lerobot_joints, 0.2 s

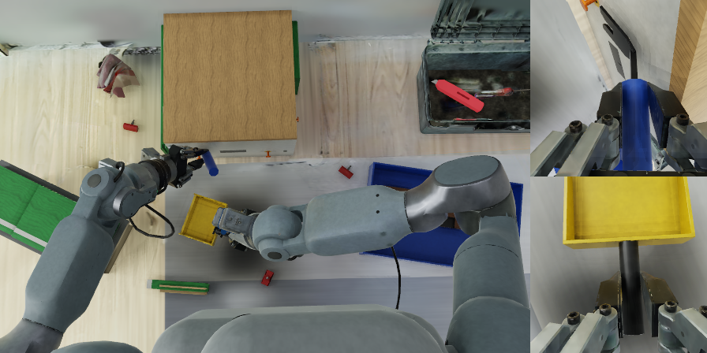R joints -16 73 -83 91 70 -36 28, 240 107 66, 12 34 -93, 93 -36 -1, 16. L joints 72 -51 -12 -97 -143 11 -42, 402 159 157, 39 -52 -76, 82 -17 54, 20. Camera 133 31 1330, 18 -1 -98, -3 -100 0
{"right_j1.pos": -16.5, "right_j2.pos": 72.8, "right_j3.pos": -82.7, "right_j4.pos": 90.8, "right_j5.pos": 70.2, "right_j6.pos": -35.5, "right_j7.pos": 27.9, "right_grip.pos": 16, "left_j1.pos": 71.6, "left_j2.pos": -50.7, "left_j3.pos": -12.2, "left_j4.pos": -97.1, "left_j5.pos": -142.7, "left_j6.pos": 10.8, "left_j7.pos": -42.1, "left_grip.pos": 20}

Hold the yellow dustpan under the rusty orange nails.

{"right_j1.pos": -10.3, "right_j2.pos": 75.3, "right_j3.pos": -87.5, "right_j4.pos": 85.9, "right_j5.pos": 68.3, "right_j6.pos": -33.2, "right_j7.pos": 19.0, "right_grip.pos": 0, "left_j1.pos": 71.6, "left_j2.pos": -50.7, "left_j3.pos": -12.2, "left_j4.pos": -97.1, "left_j5.pos": -142.7, "left_j6.pos": 10.8, "left_j7.pos": -42.1, "left_grip.pos": 0}
